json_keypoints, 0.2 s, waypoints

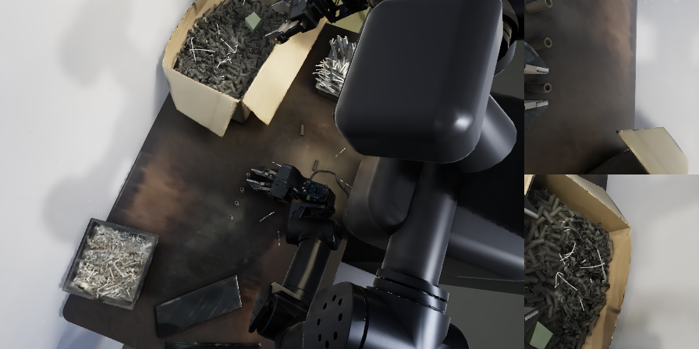R 342 -334 250, 74 16 -66, 19 -98 -3, 80. L 265 -10 30, 91 -2 -41, -1 -100 1, 26. Camera 162 197 953, 9 -23 -97, -93 -36 0
{"right": {"points": [253.8, -353.2, 328.9, 332.8, -284.9, 251.5, 351.7, -383.3, 248.8]}, "left": {"points": [155.6, -8.4, 79.6, 264.5, -33.5, 30.2, 265.0, 12.6, 29.5]}}

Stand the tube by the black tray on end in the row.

{"right": {"points": [247.3, -336.3, 318.0, 329.2, -292.9, 236.4, 333.3, -350.9, 230.6]}, "left": {"points": [143.7, -2.7, 93.5, 252.0, -29.2, 43.5, 253.1, 17.6, 42.9]}}
